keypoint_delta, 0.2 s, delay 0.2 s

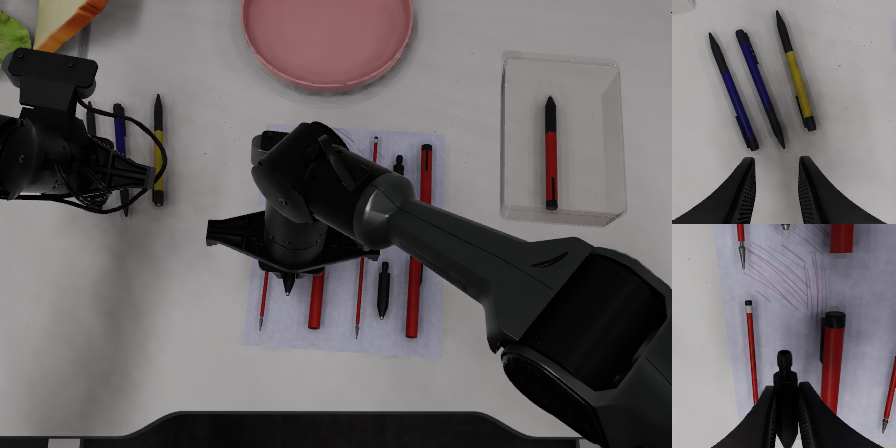R -43 810 282, -9 100 -1, 99 9 -6, 12. L -235 729 356, 7 92 39, 98 1 -19, 24. Camera 864, 0 93 37, 100 0 0

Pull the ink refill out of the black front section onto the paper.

R481529498537505494513499495 L500504501508500497500500502
